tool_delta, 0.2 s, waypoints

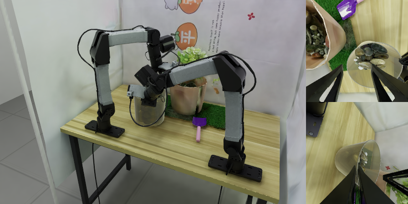R -35 522 1001, -27 65 71, 13 -71 69, 7. L 37 478 1105, 19 98 0, -60 12 -79, 63. Camera 676, 0 47 88, 100 0 0

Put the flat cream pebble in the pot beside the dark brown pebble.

R499498501500500499495 L470544517470502498501
